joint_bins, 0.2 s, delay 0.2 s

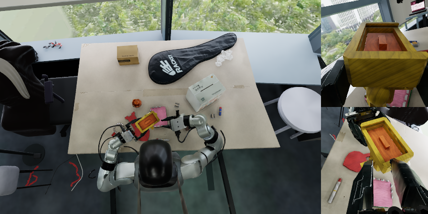R joints -44 -52 -10 -42 36 50 73, 206 -39 234, 7 89 -45, 91 12 39, 21. L joints 10 41 7 -42 -30 -1 -37, 218 63 181, 51 -85 12, -79 -52 -34, 62. Camera 3 -15 1039, 33 -2 -94, -6 -100 0

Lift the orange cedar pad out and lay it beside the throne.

76 129 170 143 125 132 136 64 128 128 128 128 128 128 128 66
